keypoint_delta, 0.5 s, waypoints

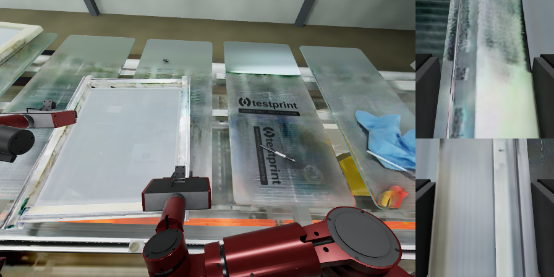R -56 492 158, -3 78 62, 100 0 4, 38. L -503 493 388, -4 69 72, 100 1 5, 38. Camera 548, 3 86 52, 100 -4 0

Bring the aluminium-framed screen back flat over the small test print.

R508529494539501501462501497 L509528499463500498540501502
